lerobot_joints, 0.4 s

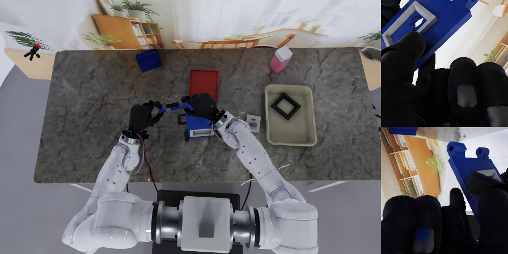R joints -74 -73 53 -84 -63 -22 -19, 461 84 216, 1 92 -40, -83 -22 -51, 15, tips -5 -132 208, 1 -147 195, -25 -123 111, 3 -113 108, 6 -116 93. L joints 103 -55 -76 -97 41 -22 40, 428 169 241, 26 -96 -3, 83 21 52, 6, tips 26 147 190, 31 155 178, -4 137 98, 19 125 96, 23 129 78. Camera -14 32 1277, 34 2 -94, 4 -100 0
{"right_j1.pos": -74.4, "right_j2.pos": -73.0, "right_j3.pos": 53.1, "right_j4.pos": -84.2, "right_j5.pos": -62.7, "right_j6.pos": -22.1, "right_j7.pos": -19.1, "right_grip.pos": 15, "right_thumb_x.pos": -5.2, "right_thumb_y.pos": -131.6, "right_thumb_z.pos": 208.3, "right_index_x.pos": 1.0, "right_index_y.pos": -147.4, "right_index_z.pos": 195.1, "right_middle_x.pos": -24.9, "right_middle_y.pos": -123.0, "right_middle_z.pos": 111.4, "right_ring_x.pos": 3.1, "right_ring_y.pos": -113.3, "right_ring_z.pos": 107.6, "right_little_x.pos": 5.7, "right_little_y.pos": -116.5, "right_little_z.pos": 93.0, "left_j1.pos": 103.2, "left_j2.pos": -54.6, "left_j3.pos": -75.8, "left_j4.pos": -96.5, "left_j5.pos": 40.7, "left_j6.pos": -22.4, "left_j7.pos": 40.1, "left_grip.pos": 6, "left_thumb_x.pos": 26.4, "left_thumb_y.pos": 147.0, "left_thumb_z.pos": 190.4, "left_index_x.pos": 31.0, "left_index_y.pos": 155.1, "left_index_z.pos": 178.5, "left_middle_x.pos": -4.0, "left_middle_y.pos": 136.9, "left_middle_z.pos": 98.0, "left_ring_x.pos": 19.2, "left_ring_y.pos": 125.1, "left_ring_z.pos": 96.4, "left_little_x.pos": 22.8, "left_little_y.pos": 128.9, "left_little_z.pos": 78.3}

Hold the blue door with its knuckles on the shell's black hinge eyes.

{"right_j1.pos": -73.5, "right_j2.pos": -75.0, "right_j3.pos": 52.0, "right_j4.pos": -82.1, "right_j5.pos": -64.0, "right_j6.pos": -21.4, "right_j7.pos": -20.0, "right_grip.pos": 14, "right_thumb_x.pos": -5.2, "right_thumb_y.pos": -131.6, "right_thumb_z.pos": 208.4, "right_index_x.pos": 1.0, "right_index_y.pos": -147.4, "right_index_z.pos": 195.1, "right_middle_x.pos": -24.9, "right_middle_y.pos": -123.1, "right_middle_z.pos": 111.4, "right_ring_x.pos": 3.0, "right_ring_y.pos": -113.3, "right_ring_z.pos": 107.6, "right_little_x.pos": 5.7, "right_little_y.pos": -116.4, "right_little_z.pos": 93.0, "left_j1.pos": 103.2, "left_j2.pos": -54.6, "left_j3.pos": -75.8, "left_j4.pos": -96.5, "left_j5.pos": 40.7, "left_j6.pos": -22.4, "left_j7.pos": 40.1, "left_grip.pos": 0, "left_thumb_x.pos": 26.3, "left_thumb_y.pos": 147.0, "left_thumb_z.pos": 190.4, "left_index_x.pos": 31.0, "left_index_y.pos": 155.2, "left_index_z.pos": 178.6, "left_middle_x.pos": -4.2, "left_middle_y.pos": 137.0, "left_middle_z.pos": 97.9, "left_ring_x.pos": 19.2, "left_ring_y.pos": 125.1, "left_ring_z.pos": 96.3, "left_little_x.pos": 22.9, "left_little_y.pos": 128.9, "left_little_z.pos": 78.4}
